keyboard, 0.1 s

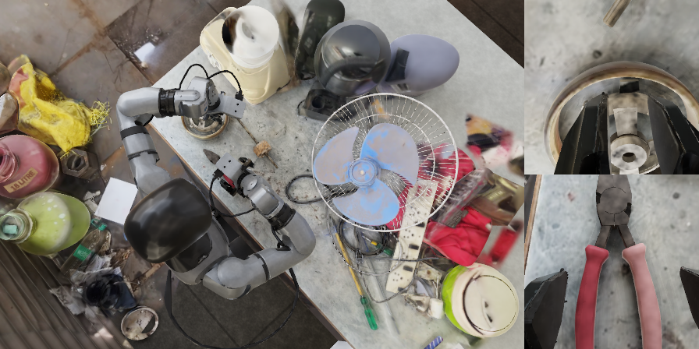R -97 898 143, -46 79 40, 65 -1 76, 74. L -130 885 308, 13 99 -4, -26 0 -97, 25. Camera 938, -1 99 14, 100 1 0

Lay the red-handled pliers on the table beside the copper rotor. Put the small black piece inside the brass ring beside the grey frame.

R> d2 r15 s3 i2 j2 L> a1 r16 w1 k1 l3 z16
